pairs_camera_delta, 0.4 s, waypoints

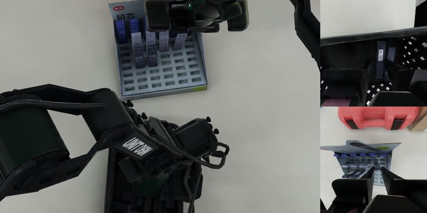R 52 -156 855, -19 10 98, 98 -7 20, 17. L -19 166 822, -2 47 88, -15 87 -47, 27. Camera 838, 1 -40 -92

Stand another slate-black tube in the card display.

R: position x=-3 y=+1 z=+1 rotation rx=-0.2 ry=+1.8 rz=-0.8 grip=-17 | L: position x=+0 y=-1 z=+2 rotation rx=+3.8 ry=+0.7 rz=-0.2 grip=-27
